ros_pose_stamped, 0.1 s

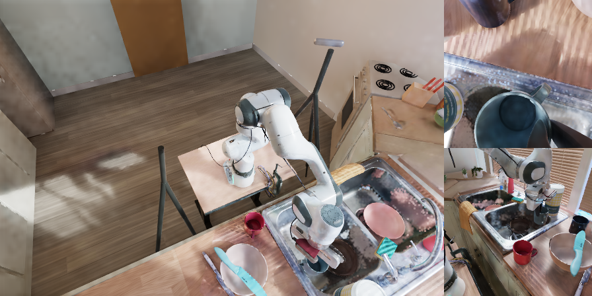R 551 -12 100, 8 2 -100, -96 -26 -8, 7. Camera 650 -459 1124, -57 29 -77, 45 90 0
pose: {position: {x: 0.5507, y: -0.0121, z: 0.0999}, orientation: {x: -0.792, y: 0.609, z: -0.023, w: 0.032}}
gripper: {position: 0.0072}

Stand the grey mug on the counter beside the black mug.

pose: {position: {x: 0.5464, y: -0.0545, z: 0.1186}, orientation: {x: -0.788, y: 0.614, z: -0.023, w: 0.032}}
gripper: {position: 0.0000}
